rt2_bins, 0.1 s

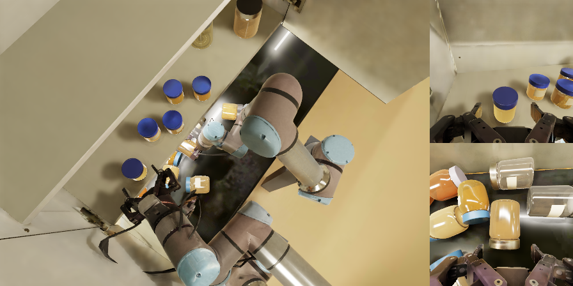R 471 26 102, 18 17 -97, 5 -99 -17, 87. L 443 271 692, 84 -20 -50, -23 -97 0, 88. Camera 233 227 1420, 14 -20 -97, -81 -59 0

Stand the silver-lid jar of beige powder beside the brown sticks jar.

0 128 129 129 122 115 127 0 128 128 128 128 128 128 0
